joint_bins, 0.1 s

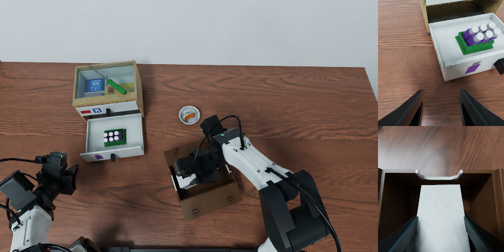R joints 26 101 63 -48 -36 -85, 243 -29 85, -20 55 -81, 94 35 1, 44. L joints 43 68 23 -5 40 36, 265 357 101, 80 -11 -59, -12 -99 1, 40. Camera 18 -35 879, 46 1 -89, 2 -100 -1

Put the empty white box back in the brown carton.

128 127 126 131 128 129 111 128 128 128 128 128 128 112
